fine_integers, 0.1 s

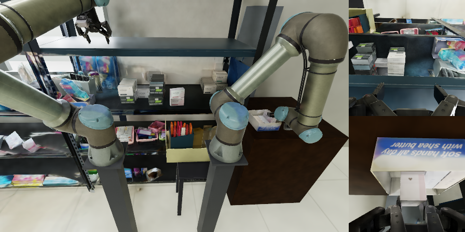R 356 -706 106, 87 5 -49, -5 100 0, 34. L 366 334 541, 47 -1 -88, 0 100 -1, 88. Camera -565 3 697, 84 -5 -54, -5 -100 2
35590,-70627,10599,-515,20880,360,3355,36589,33354,54118,-112,26492,-173,8759

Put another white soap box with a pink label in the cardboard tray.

35312,-70255,8789,-509,20884,372,47,36591,33356,54120,-112,26491,-171,8760
